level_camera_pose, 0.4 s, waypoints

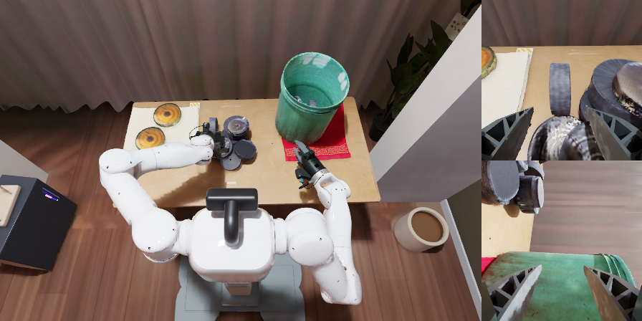R 210 1026 618, -46 8 88, -5 -100 6, 49. L -161 1124 751, 3 65 76, 100 -1 -3, 58. Camera 1238, -2 88 47, 100 2 0
R552756405454508588495400506049 L460781438503565576600499497058

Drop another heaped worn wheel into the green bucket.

R553762403453507588496400506050 L460783440502565576600499499059
